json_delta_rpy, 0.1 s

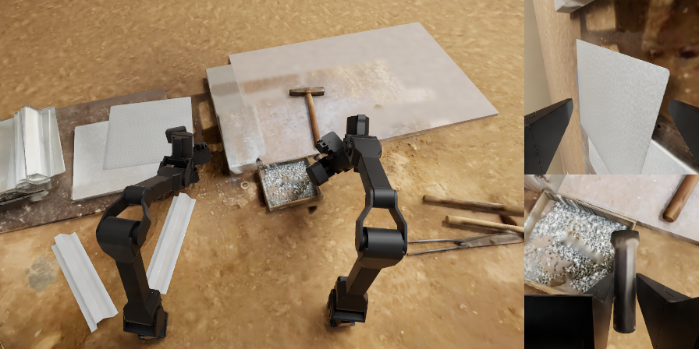R 408 -258 107, 42 26 -87, 52 -86 -1, 15. L 523 194 79, 82 17 -55, -53 -11 -84, 86. Camera -119 -40 925, 53 -2 -85, -6 -100 -1

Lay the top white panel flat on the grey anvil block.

{"right": {"grip": 0.00}, "left": {"position": {"x": 0.0, "y": 1.8, "z": -0.1}, "rotation": {"roll": 0.0, "pitch": -0.1, "yaw": 0.1}}}
